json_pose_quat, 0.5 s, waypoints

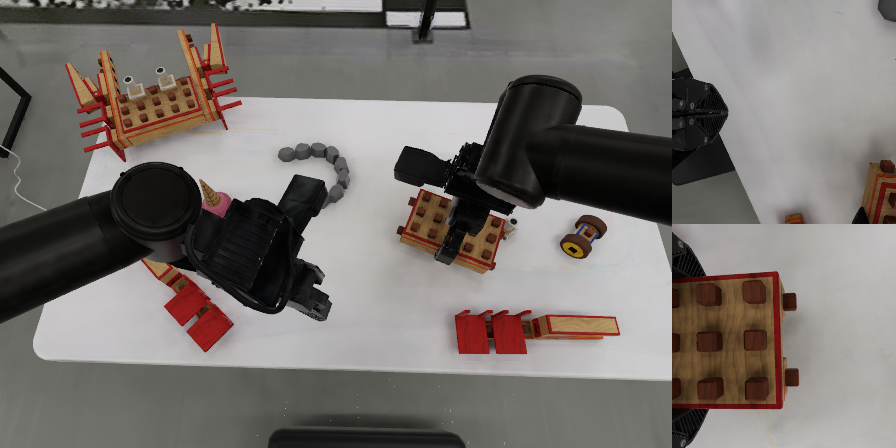R 484 -118 52, 0 -1 -100, 93 -38 1, 95. L 326 115 120, -9 -26 -96, -31 -91 28, 0. Camera 213 86 740, 39 1 -92, 2 -100 0
{"right": {"position": [0.484, -0.118, 0.052], "rotation": [0.005, 0.830, 0.558, -0.001], "gripper": 0.095}, "left": {"position": [0.326, 0.115, 0.120], "rotation": [0.139, 0.977, -0.160, -0.025], "gripper": 0.000}}

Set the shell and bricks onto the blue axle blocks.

{"right": {"position": [0.484, -0.118, 0.047], "rotation": [0.006, 0.829, 0.559, -0.001], "gripper": 0.054}}
